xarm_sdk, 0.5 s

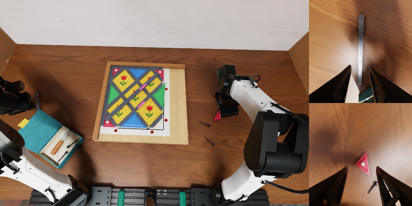R 354 -326 65, 5 -34 -94, -99 -13 -1, 62. L 335 533 79, 17 7 -98, 36 -93 0, 38. Camera 48 -1 751, 43 -1 -90, 1 -100 2
right.set_servo_cartesian([354.3, -326.2, 64.5, -179.4, -20.1, -83.0])
right.set_gripper_position(582)
left.set_servo_cartesian([335.1, 533.2, 78.8, -179.8, -10.4, 21.2])
left.set_gripper_position(358)

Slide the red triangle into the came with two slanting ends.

right.set_servo_cartesian([351.6, -324.4, 41.3, -180.4, -20.0, -74.9])
right.set_gripper_position(591)
left.set_servo_cartesian([335.1, 533.2, 78.8, -179.8, -10.3, 21.1])
left.set_gripper_position(359)
